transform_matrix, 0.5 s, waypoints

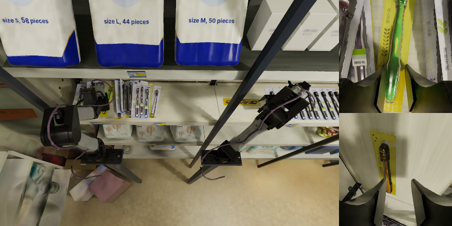R 296 -573 65, 37 0 -93, -93 -1 -37, 39. L 312 349 21, 75 4 -66, 5 -100 -1, 28. Camera -197 -26 898, 46 -1 -89, 1 -100 2
right matrix: 0.007 -0.928 0.371 0.296 -1.000 -0.006 0.003 -0.573 0.000 -0.371 -0.928 0.065; gripper: 0.039
left matrix: 0.660 0.046 0.750 0.312 0.026 -0.999 0.038 0.349 0.751 -0.006 -0.661 0.021; gripper: 0.028

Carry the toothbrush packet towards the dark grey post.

right matrix: 0.001 -0.957 0.290 0.254 -1.000 0.001 0.008 -0.552 -0.008 -0.290 -0.957 0.081; gripper: 0.040
left matrix: 0.652 0.038 0.757 0.303 0.026 -0.999 0.028 0.348 0.758 0.001 -0.652 0.022
